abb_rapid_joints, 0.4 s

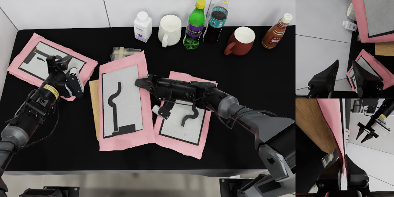R joints 29 97 -53 -69 -35 -52, 331 18 163, 38 85 -38, -2 41 91, 6. L joints -5 77 -39 42 -16 41, 397 233 187, 88 -26 -39, -43 -11 -90, 39. Camera -11 -3 857, 39 0 -92, -4 -100 -1
T_ROB_R: MoveAbsJ [28.7,97.3,-52.9,-68.7,-34.9,-52.2], vmax, fine, tool0;
T_ROB_R: g_MoveTo 6.0;
T_ROB_L: MoveAbsJ [-5.1,76.9,-39.1,41.7,-16.4,41.2], vmax, fine, tool0;
T_ROB_L: g_MoveTo 39.1;

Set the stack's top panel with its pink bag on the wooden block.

T_ROB_R: MoveAbsJ [34.3,111.7,-68.0,-71.6,-34.2,-49.6], vmax, fine, tool0;
T_ROB_R: g_MoveTo 0.0;
T_ROB_L: MoveAbsJ [19.9,77.0,-29.4,74.3,-44.7,59.2], vmax, fine, tool0;
T_ROB_L: g_MoveTo 35.8;
